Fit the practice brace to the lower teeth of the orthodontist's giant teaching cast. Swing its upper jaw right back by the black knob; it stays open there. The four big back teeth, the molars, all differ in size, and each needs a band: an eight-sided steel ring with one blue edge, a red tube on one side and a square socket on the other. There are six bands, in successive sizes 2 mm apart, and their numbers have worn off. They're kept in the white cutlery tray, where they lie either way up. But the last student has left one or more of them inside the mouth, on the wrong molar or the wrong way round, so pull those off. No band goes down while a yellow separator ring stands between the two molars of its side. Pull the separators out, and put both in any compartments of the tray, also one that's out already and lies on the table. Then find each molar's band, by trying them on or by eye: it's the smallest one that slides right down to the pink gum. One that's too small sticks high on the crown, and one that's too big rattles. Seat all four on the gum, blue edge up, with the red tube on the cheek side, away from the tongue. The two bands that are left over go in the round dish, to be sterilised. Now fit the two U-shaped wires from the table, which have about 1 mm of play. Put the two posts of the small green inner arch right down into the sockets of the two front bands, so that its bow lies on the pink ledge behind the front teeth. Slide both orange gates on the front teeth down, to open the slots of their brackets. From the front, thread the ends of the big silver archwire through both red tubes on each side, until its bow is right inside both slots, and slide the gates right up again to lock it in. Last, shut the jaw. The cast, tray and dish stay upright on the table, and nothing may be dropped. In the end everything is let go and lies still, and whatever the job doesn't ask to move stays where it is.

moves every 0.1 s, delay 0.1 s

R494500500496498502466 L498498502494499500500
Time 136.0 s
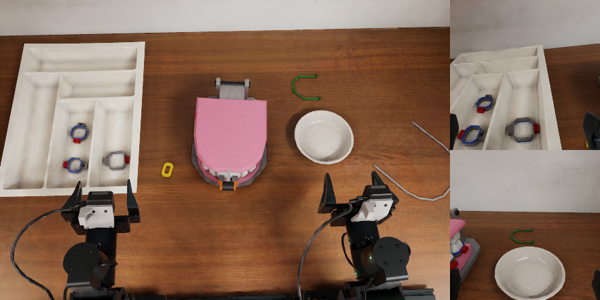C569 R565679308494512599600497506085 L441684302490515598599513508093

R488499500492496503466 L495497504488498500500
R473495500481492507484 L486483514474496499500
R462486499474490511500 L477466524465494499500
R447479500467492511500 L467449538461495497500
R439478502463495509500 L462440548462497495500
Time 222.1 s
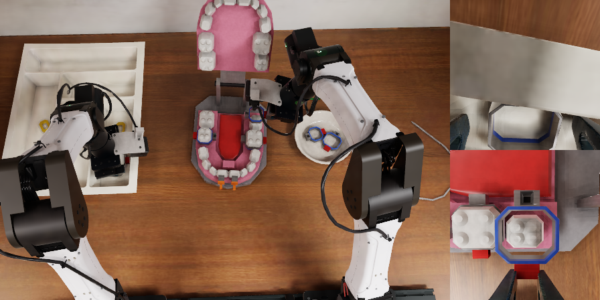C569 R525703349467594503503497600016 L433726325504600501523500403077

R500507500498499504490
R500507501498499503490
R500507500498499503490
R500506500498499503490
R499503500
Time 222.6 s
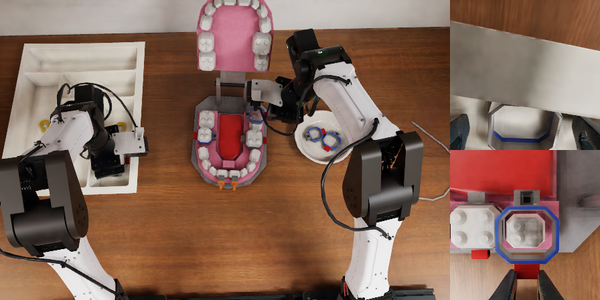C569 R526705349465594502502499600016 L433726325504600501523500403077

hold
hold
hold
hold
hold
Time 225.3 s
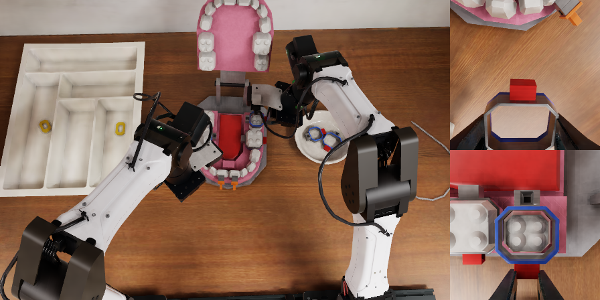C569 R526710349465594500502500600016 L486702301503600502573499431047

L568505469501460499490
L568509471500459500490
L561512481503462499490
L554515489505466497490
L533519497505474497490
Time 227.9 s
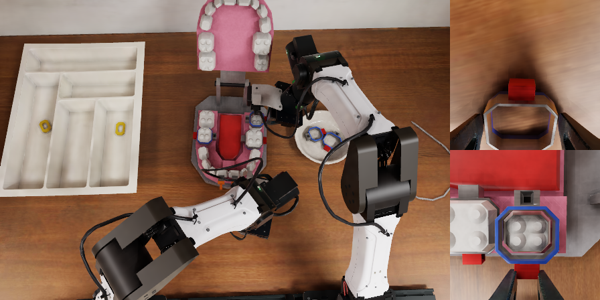C569 R526710349465594500502500600016 L516727287501600503598499479072

hold
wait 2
R499503499 L502494502501500499500
R498507499 L505488505502500497500
R498512498 L507472505503500496500
R499515498 L509456506504500495500
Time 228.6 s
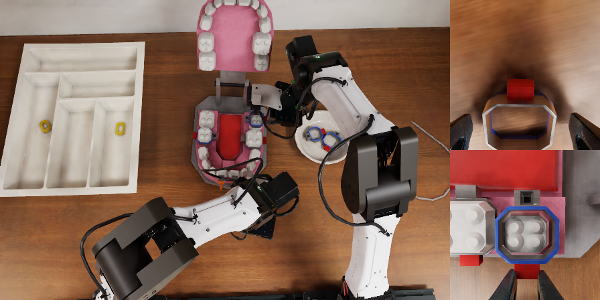C569 R526711349465594501502500600016 L515727287500600503598501479073

R500516499 L503436509505502492500
R499516500 L499421513506504488500
R499511499 L476429517510508483500
R499506499 L457444521513513478500
R499503500500500500515 L438460516518516479500
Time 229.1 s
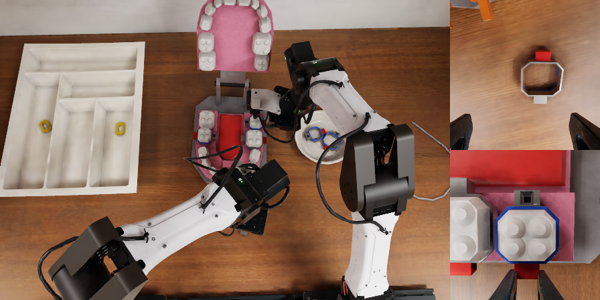C569 R526715349465594500502500600016 L504706290509599510597493477073

R499503500500500500515 L434468512523518481500
R499503499500500500511 L435469510530517486500
R500503497 L436468511536516490500
R500503497 L436468512542513499500
R500501498 L436469512545510506500
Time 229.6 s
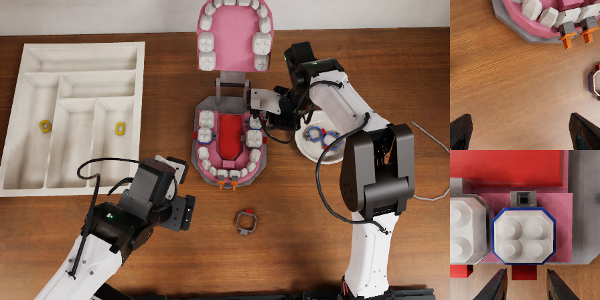C569 R526715349465594501502500600029 L471696296526583549594489469073

L444472510539508514500
L451474508533507519500
L469479506523508517500
L481483504516508514500
L496486503510509509500
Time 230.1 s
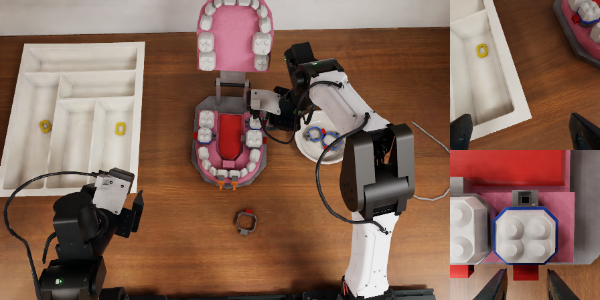C569 R526716349465594501502500600029 L448689300510561578595518473073

L502487502507508505500
L506488501506507502500
L505488501505506501500
L505488501505505501500
L505488502505505501500
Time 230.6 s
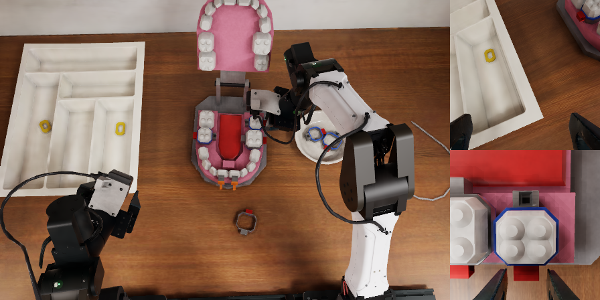C569 R526716349465594501502500600029 L448689300511560579593523470073

L504489502504504500500
L503491502503503500500
L502492501
L501492501
L500493502
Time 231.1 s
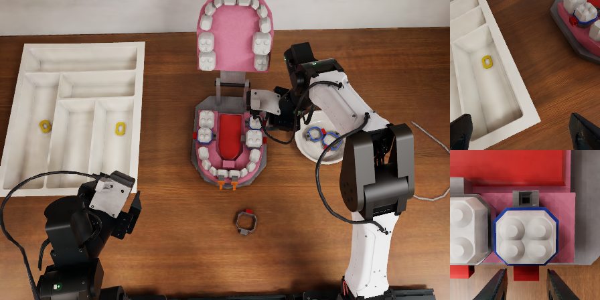C569 R526716349465594501502500600029 L449687300514558580591524467073

L499494502
L499495501
L499497501
hold
hold
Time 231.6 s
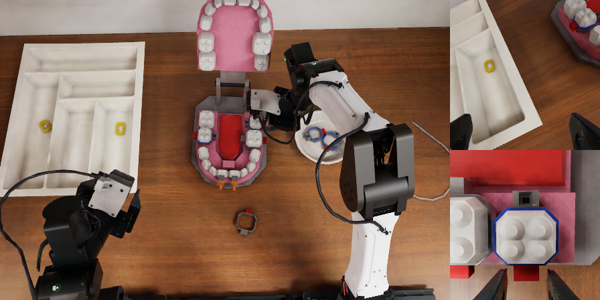C569 R526716349465594501502500600029 L449686300514557581591524467073

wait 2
R501493503502500500500
R503486507504501501500
R503470510505501501500
R503454512507501502500
R501440507507500506500
R500433499506500509500
R498454487507499517500
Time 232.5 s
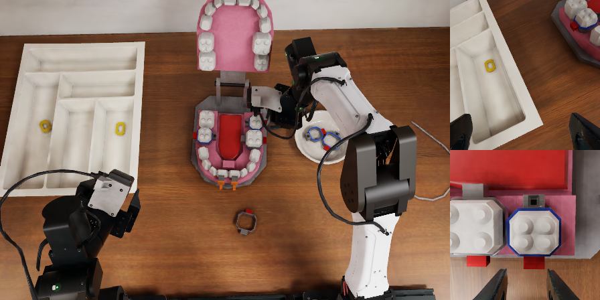C569 R526708345464593496502505600029 L449686300514557581591524467073

R497478481508499525500
R498495475505499523500
R497501477501498519500
R495491490504498513500
R496481500506499509500
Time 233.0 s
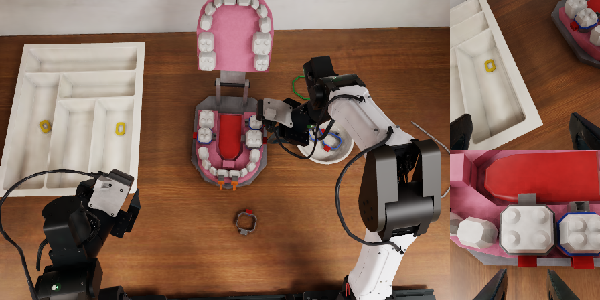C569 R525710336444583496502506600029 L449686300514557581591524467073

R499476506508500506500
R500478508507500505500
R502481507507500504500
R502482507506500503500
R502484506506500502500
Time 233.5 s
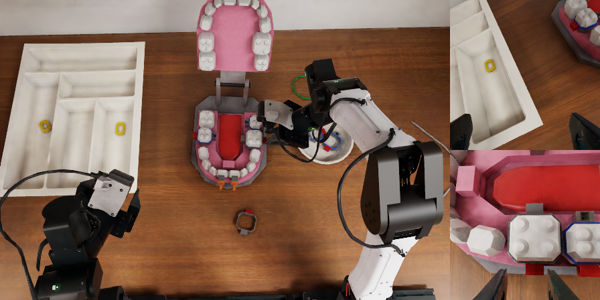C569 R524706337441581499501503600029 L449686300514557581591524467073

R501490504504500501500
R500496503
hold
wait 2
R500506499
R500512497
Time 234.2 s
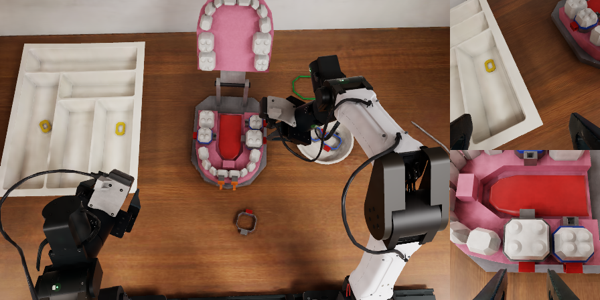C569 R524703338440580502501498600029 L449686300514557581591524467073

R501520495
R501525494
R500526496497500499500
R500528496496500499500
R500525496495500499500
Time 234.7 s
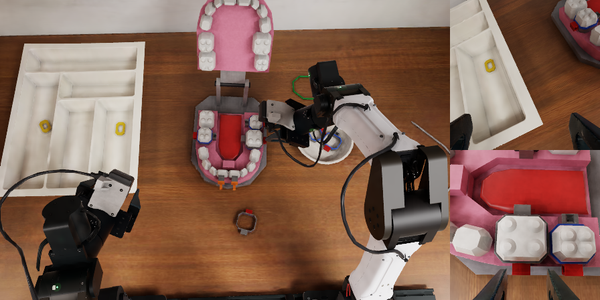C569 R524707339439579506501493600029 L449686300514557581591524467073

R500523493493500499500
R500520493494500499500
R500518493494500499500
R500518493494500499500
R500517493494500499500
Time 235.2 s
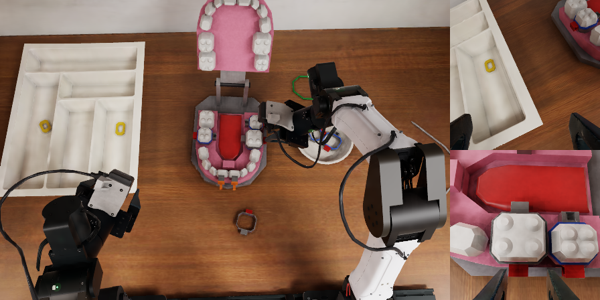C569 R524710339439579505501495600029 L449686300514557581591524467073

R500514494495500499500
R500508496
R500503498
R500502499
hold
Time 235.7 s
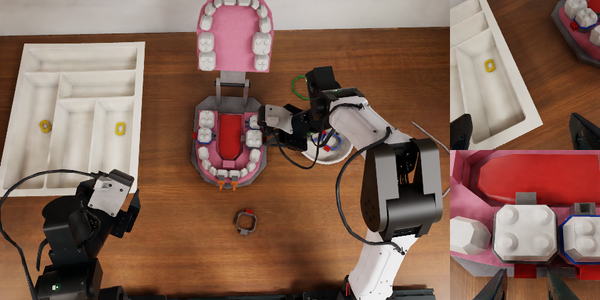C569 R524713338440580502501498600029 L449686300514557581591524467073

hold
hold
hold
hold
R500500500500500500478
R500500500500500500478
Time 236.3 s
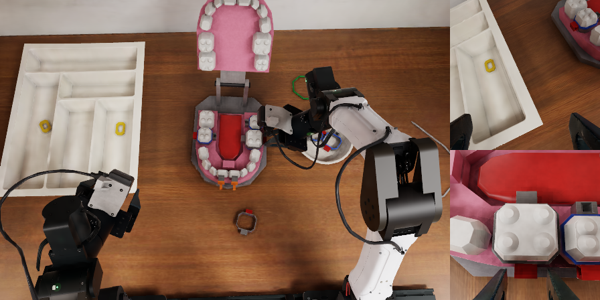C569 R524713338440580502501499600017 L449686300514557581591524467073

R500499500500500500491
R500500500500500500492
R500499501501500500492
R500500500501500500492
R500495502502500500490
R500491505503500500490
R499479508505500500490
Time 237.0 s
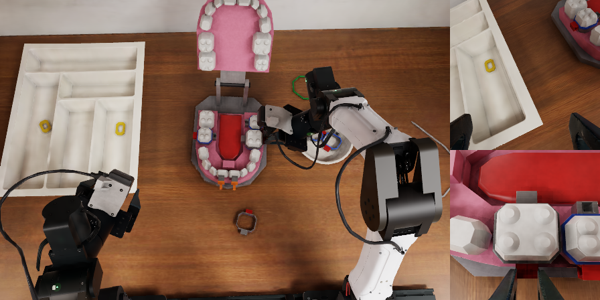C569 R524713337440580501501499600016 L449686300514557581591524467073

R499467512507500501490
R499454512507500501490
R498443510507500501490
R498441509508500503490
R498448508509500503490
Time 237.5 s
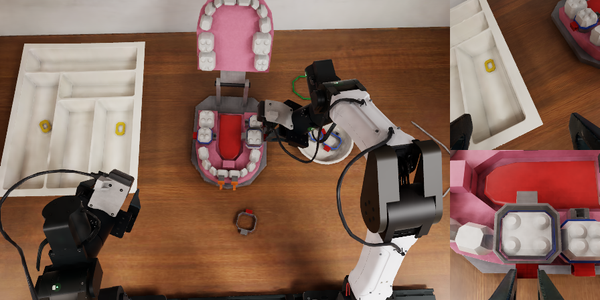C569 R524705337441581500502502600016 L449686300514557581591524467073

R498462509508500503490
R498471508507500503490
R498475508507500503490
R498475508507500503490
R499475508507500503490
R498475508507500503490
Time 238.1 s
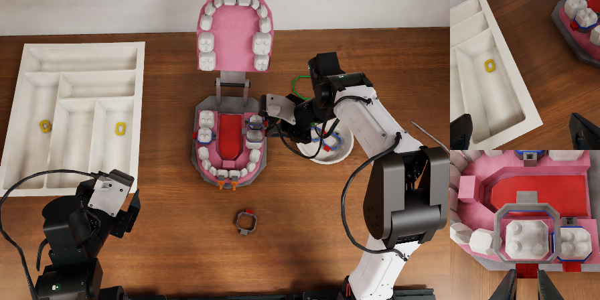C569 R524702338441581501502500600016 L449686300514557581591524467073

R499478507507500502490
R499484505505500502490
R500493502
hold
R500502500
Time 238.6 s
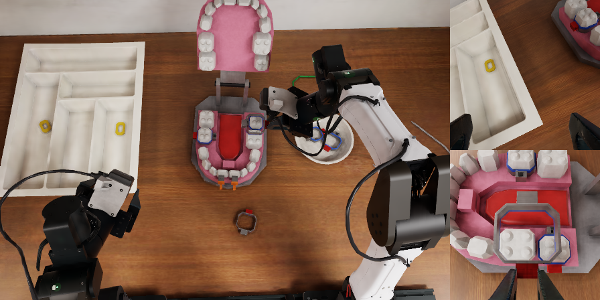C569 R524695340439579506502494600016 L449686300514557581591524467073

R500502500
R500502500
R500502500
R500502500
R500502500
R500502500
R500502500
R500502499
R501499498496504501490
R501496497493509503490
R499487494484520507490
R497479489475529510490
R495471484467536514490
R494468482461541516490
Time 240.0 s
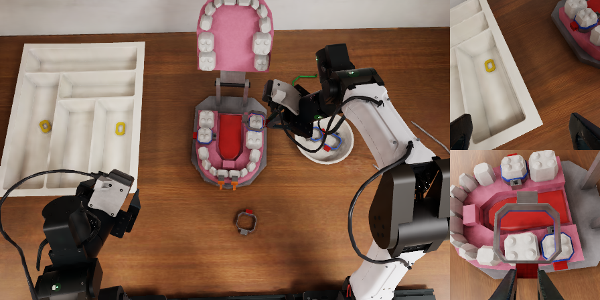C569 R523689339434575506528517594016 L449686300514557581591524467073

R493468480456542517490
R493470479453542518490
R493470479451541518490 L507498503505504500478
R493470480449540518490 L514496506510508499478
R493469480448538518490 L533493514518519498490
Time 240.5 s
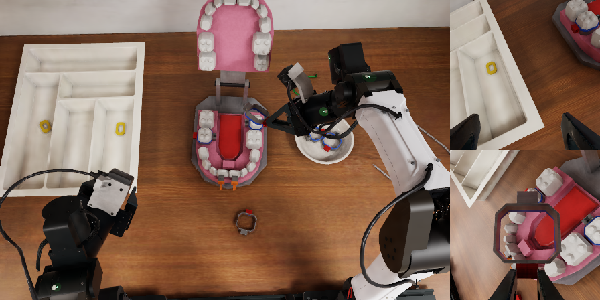C569 R522677334423564505556563554016 L449682303514551585591527468052

R493470480447537518490 L552497517522530497500
R493469479445535518490 L570498520521542497500
R493469479443533518490 L580502520518549498500
R493471480444530517490 L585504519518552500500
R493472482446527516490 L586503515520553502500
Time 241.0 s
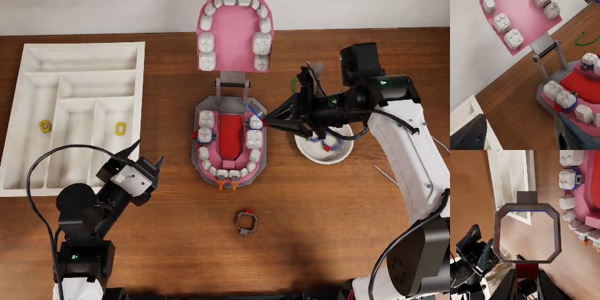C569 R520665328413550504548585480016 L473672318556515581569545444052

R495479485456521513490 L582497513525550503500
R497485488465515510490 L577486513532547502500
R498493492477509506490 L566489508526536502500
R499498494486505503490 L557498504517525502500
R500500496493503502490 L542499501510515501500
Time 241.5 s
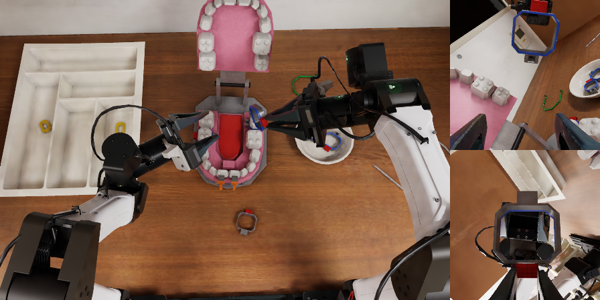C569 R519659324409541503532574441016 L501670328590495543534569436052

R500500497496502501490 L532499503505507501500
R500501497 L518501500502503501500
R500501497 L510501499
R500502498 L505503499
R500502499 L504503499
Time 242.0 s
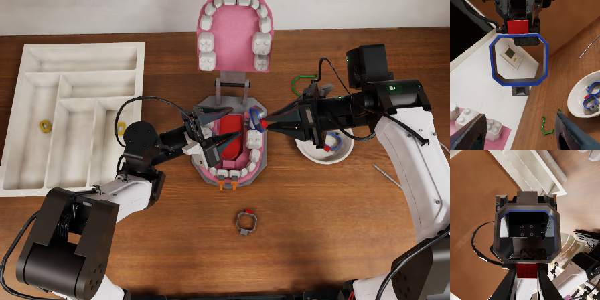C569 R519659323409541503530572437016 L508670328593494536529573438052

L504503499
L504503499
L503503499
L501502500
hold
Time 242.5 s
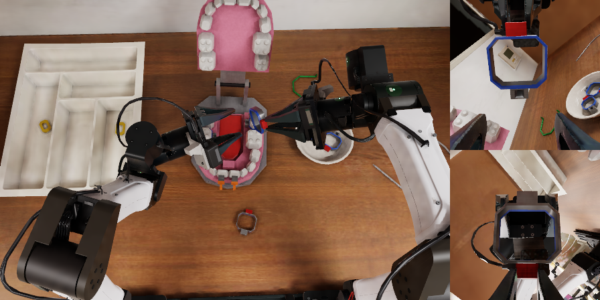C569 R519659323409541503530572437016 L509670328593494536528572437052

hold
hold
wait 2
L505500502
L510499505499501499500
L515498508
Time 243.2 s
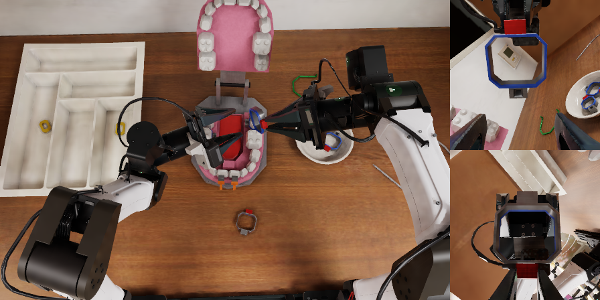C569 R519659323409541503530572437016 L511671329593495535528572436052

L517496511
L516495510
L515495510
L508496508
L503497505
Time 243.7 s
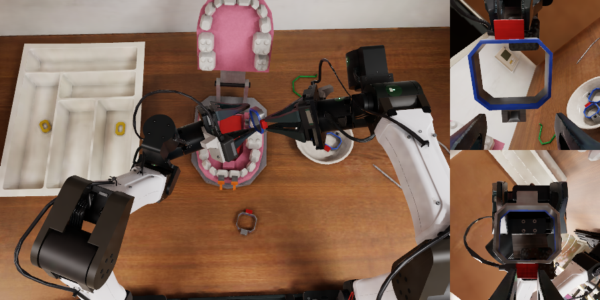C569 R519659323409541503530572437016 L517671332594494535528572436052

L500497503
L500497503
L500497502
L500497502
L500497501
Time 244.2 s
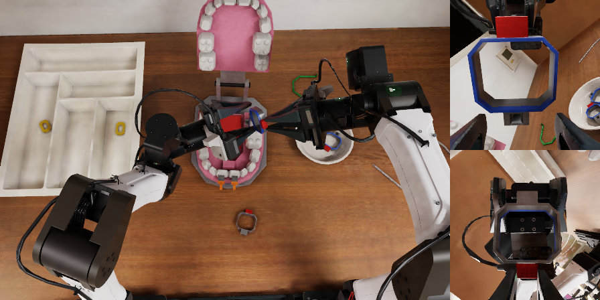C569 R519659323409541503530572437016 L517670332593494535528572436052

L500498501
hold
hold
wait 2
L500500500499500500460
L500500500499500500460
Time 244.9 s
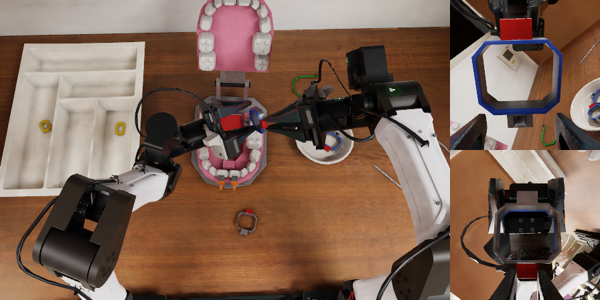C569 R519659323409541503530572437016 L517670332593494535529572437029

L500500500500500500478
L500499500500500500491
L500499500500500500492
L500499500500500500492
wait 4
R500500500500500500520
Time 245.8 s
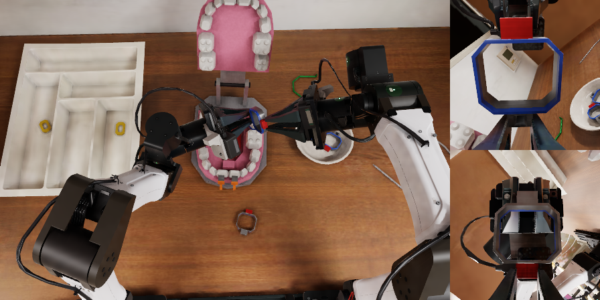C569 R519659323409541503530572437016 L517670333593494535529572436016

R500500500500500500520
R500500500500500500514
hold
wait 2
R506501503
R511501505500499499500
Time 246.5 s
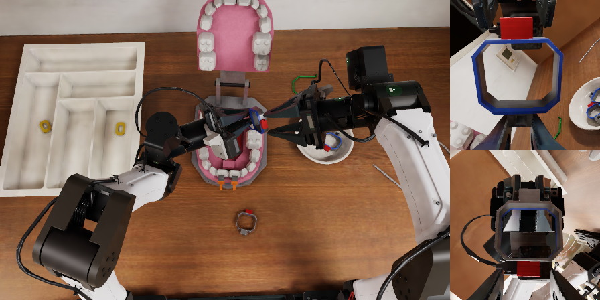C569 R519659323409540503530572438034 L517670333593495535528571436016

R524502511500500498500
R533503519502499498500
R535523504501502485500 L494498497
R532540485500503472500 L488499494
R524555462497503460500 L481504493491496504490
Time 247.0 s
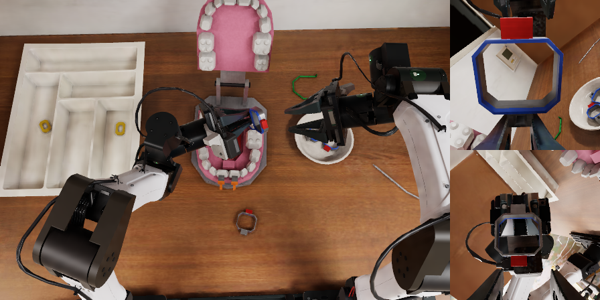C569 R531663323413550504535566434034 L517670333593494535529572437016

R520561451496503452500 L476511492481492508490
R507564447497498451500 L481516497475487516490
R498566448498493451500 L487519505472483523490
R489565452500487453500 L492517514476484530490
R485562455504482455500 L496506520481487533490
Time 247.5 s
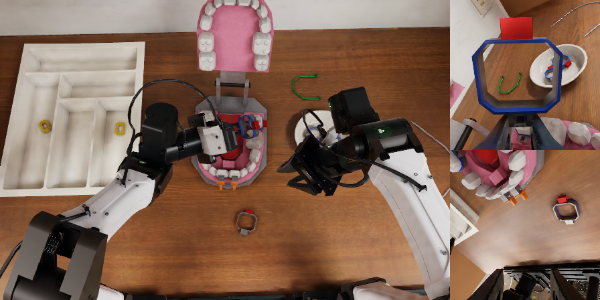C569 R528685299451587496574538445034 L511683330582540540525538411016

R483557461508479458500 L497504521484493537490
R482553466512478461500 L497512523483497539490
R486551478511484468500 L497526522482503542490
R490548486511490475500 L497531520481507543490
R495542495509496483500 L499534519485512541490
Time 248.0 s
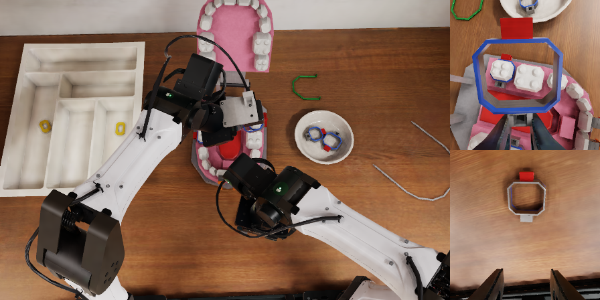C569 R515705282489599496597510480034 L509688333543589514513509401016

R496539497506499488500 L501537519488515537490
R499533499504502490500 L503541513494514526490
R500529498502502491500 L505543509499511515490
R503520499502502493500 L502534501500508507490
R506513501502502493500 L503526498500506503490
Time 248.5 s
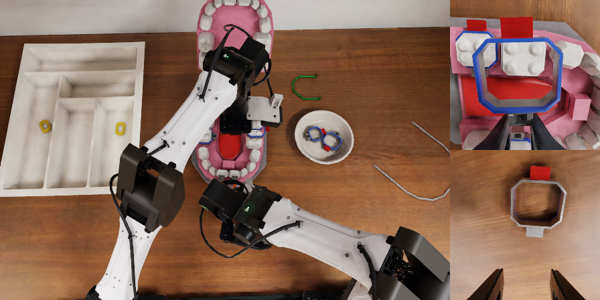C569 R511715281495600499598505483034 L511701338513599502499502400016

R507509501502502494500 L499522493497504502490
R506508502502502494500 L498516490496504502490
R506508502502502494500 L499510492497503501490
R506508502502502494500 L499508493497503501490
R505507501502501495500 L499507493497503501490
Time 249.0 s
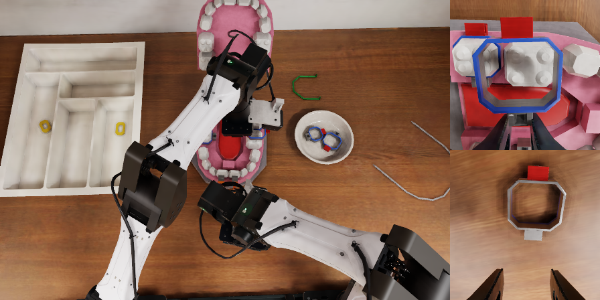C569 R512716281497600500598503482034 L511705338512599502498502400016

R504504501501501497500 L499507492497503501490
R502502501 L499507493497503501490
L500504495
L501501498
L501501498
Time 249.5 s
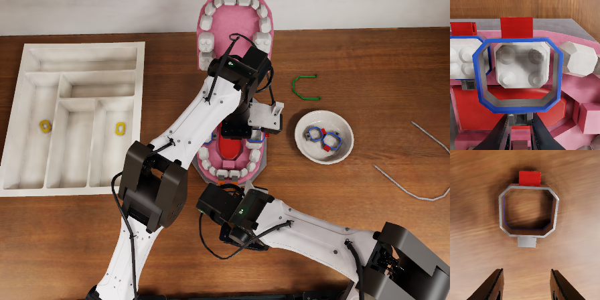C569 R513717281500600501598500481034 L511707337511599500495500400016

L501501498
hold
R501506500500502500500 L498505499
R503512500500504500500 L496509499499500499490
R503519500499504500500 L496512499
R504522500499503499500 L498509502
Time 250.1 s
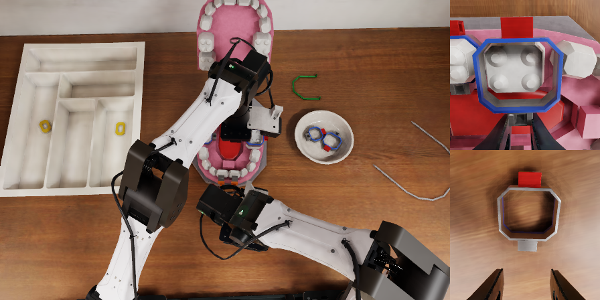C569 R513721281500600502598500479034 L511710336511599498494499400016

R501521500 L497506502
R500519500 L496501501
R500512501 L497500500
R501505500 L497499500
L497499500
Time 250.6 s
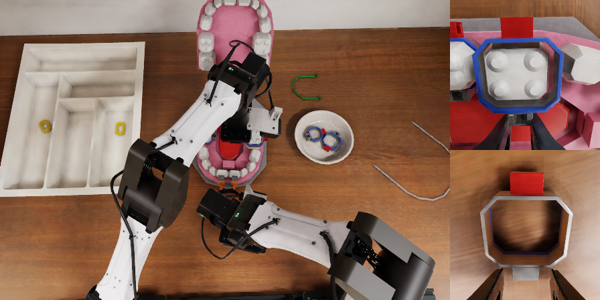C569 R513727281501600501598499478034 L511711336511599499494499400016

L497499500
L497499500
L498499500
L499498500
L499498500
L500498500
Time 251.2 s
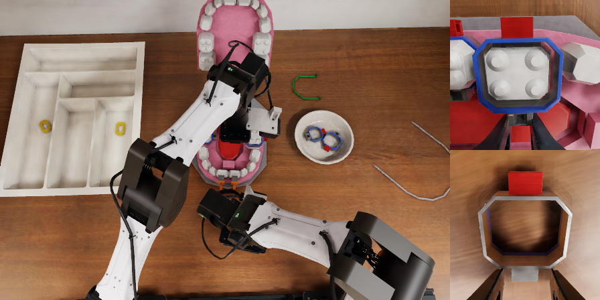C569 R513727281501600501598499478034 L510712336511599499495499400016

L500497500
L500497500
L500497500
L500497500
R500500500500501501473 L500497500
R500500500500500501473 L500497500
R500499500500500500489 L500497500
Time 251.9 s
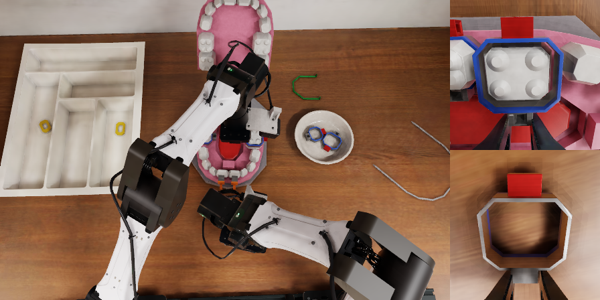C569 R513728281501600501597500478016 L510712336512599499494499400016

R500499500500500500493 L500498500
R500499500500500500493
R500499500500500500493
R498492501500500501490
R497485502501500502490
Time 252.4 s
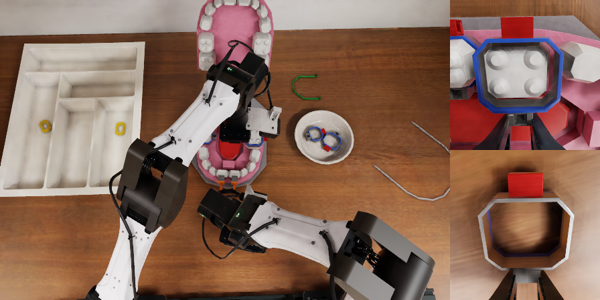C569 R513728281501600501597500478016 L510711336512599499494499400016

R509472504
R518460507502499503490
R527453516507493516490 L500506501
R531454522512486528490 L501512501
R528459523521477533490 L500517499
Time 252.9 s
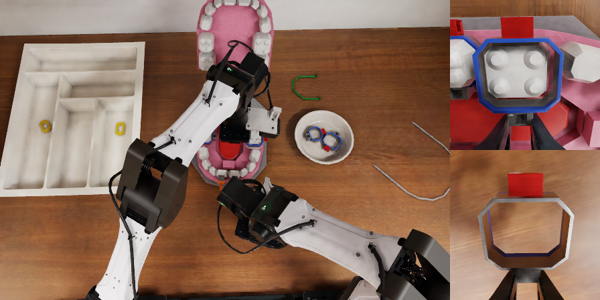C569 R525714286488599507596513475016 L510712336512599499494500400016

R516463522529470533490 L500521499
R510468518536464524490 L499516498
R509469517541463518490 L499511498
R507468517546463509490 L498509498498500501515
R507466516549464502490 L498508499498500501515
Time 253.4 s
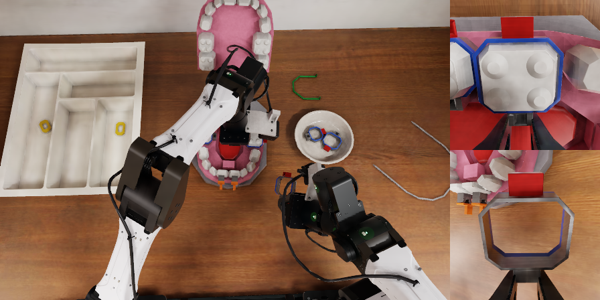C569 R534699300450574544586548517016 L511715336513599500494500400019

R505467514548466495490 L499508499498500501511
R504468513547468491490 L500506501
R500475508537473491490 L500506501
R497482503528477491490 L500506501
R493489498517483494490 L500506501
